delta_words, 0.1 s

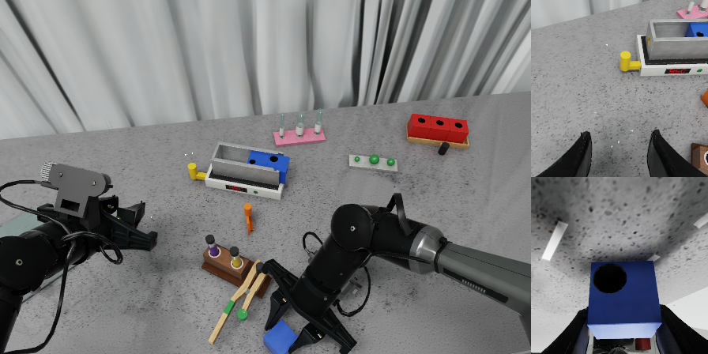R 30 616 163, -42 82 -38, 68 1 -73, 40. L -214 493 317, 22 57 79, 96 0 -27, 37. Camera 657, 0 80 60, 100 0 0

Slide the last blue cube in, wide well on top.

R up 2 near 1 tipaway 0 close 40 L right 0 tipaway 0 close 1
